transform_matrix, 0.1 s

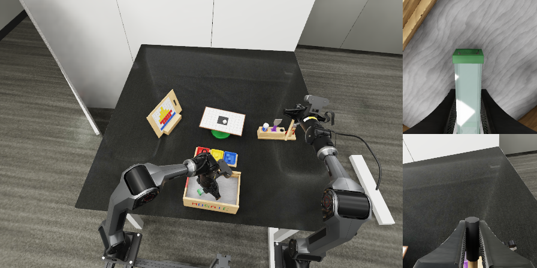R 520 -350 283, 92 -2 -40, -8 -99 -13, 12. L 232 12 66, 1 -1 -100, -82 -57 0, 21. Camera -137 33 999, 57 2 -82, 6 -100 2
right matrix: 0.392 -0.081 0.917 0.520 -0.149 -0.989 -0.023 -0.350 0.908 -0.127 -0.399 0.283; gripper: 0.012
left matrix: 0.570 -0.822 0.012 0.232 -0.822 -0.570 -0.011 0.012 0.016 -0.003 -1.000 0.066; gripper: 0.021

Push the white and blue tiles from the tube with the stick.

right matrix: 0.126 -0.083 0.989 0.550 -0.063 -0.995 -0.076 -0.362 0.990 -0.052 -0.130 0.271; gripper: 0.000
left matrix: 0.578 -0.816 0.017 0.234 -0.816 -0.578 -0.023 0.013 0.029 -0.001 -1.000 0.064; gripper: 0.000
